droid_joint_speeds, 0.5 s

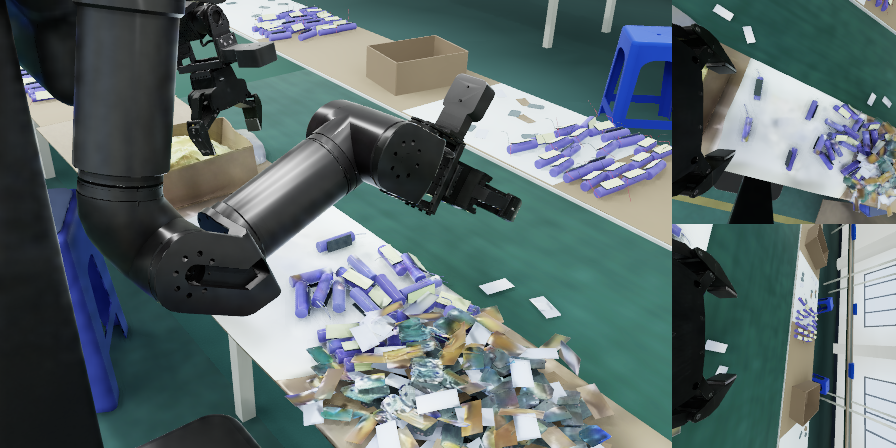R joints 15 -9 1 -124 -6 53 6, 465 -220 135, 80 14 -58, 17 -99 -1, 107. L joints -13 52 -44 -144 25 89 -22, 264 152 123, 11 -27 -96, -93 -37 0, 107. Camera -246 -875 655, 49 71 -51, 82 -57 0

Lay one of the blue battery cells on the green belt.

[0.00, 0.00, 0.00, 0.00, 0.00, 0.00, 0.00, 0.00, -0.52, -0.08, -0.65, 0.56, -0.21, -0.36, -0.21, 0.14]
